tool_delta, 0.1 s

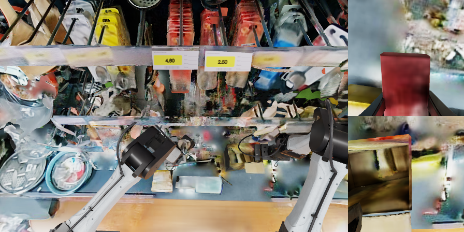R 403 926 305, 2 97 25, 100 -1 -3, 98. L -22 1013 314, -5 96 27, 98 0 19, 35. Camera 1131, -2 88 48, 100 2 0

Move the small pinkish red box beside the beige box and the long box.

R500500500500500500501 L491537510495497519465
